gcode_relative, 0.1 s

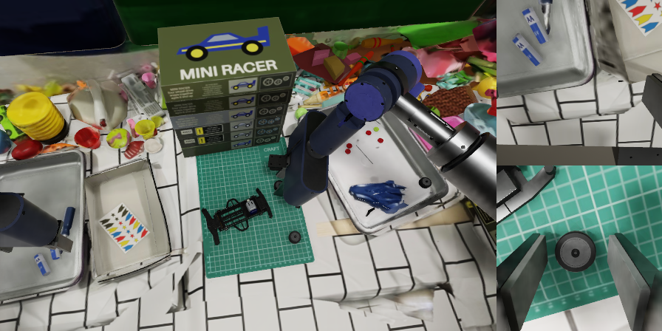R 557 55 23, 5 24 -97, 99 -17 0, 37. L 408 481 116, -1 0 -100, -1 -100 0, 90. Camera 293 147 623, 46 -3 -89, -2 -100 2

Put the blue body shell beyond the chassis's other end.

T1 G91 G1 X-0.9 Y1.1 Z13.4 A0.0 B0.0 C0.0 S36.0
